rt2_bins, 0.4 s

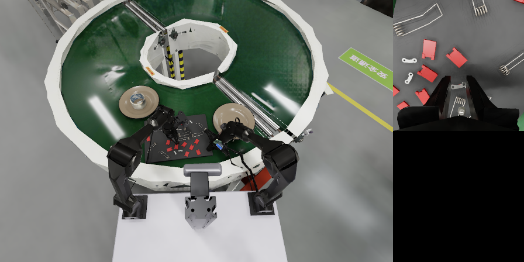R 255 -67 29, -2 45 -90, 73 62 29, 0. L 321 124 48, 1 -1 -100, 87 49 0, 20. Camera -138 11 997, 46 -2 -89, -4 -100 0

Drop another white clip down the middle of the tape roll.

0 128 128 129 128 128 128 255 129 128 128 128 127 128 255
